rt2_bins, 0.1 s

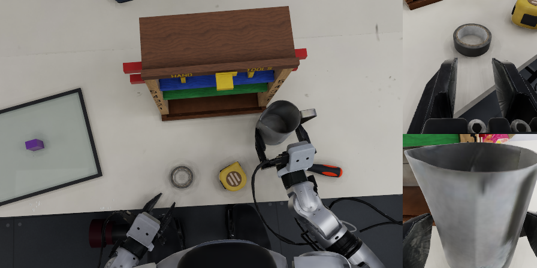R 267 -148 84, 97 17 -17, 16 -99 -5, 81. L 128 108 35, 76 -55 -35, -58 -81 0, 32. Camera 138 26 831, 17 -1 -99, -8 -100 0

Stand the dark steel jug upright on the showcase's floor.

0 129 145 125 127 126 128 132 128 128 128 128 128 128 154
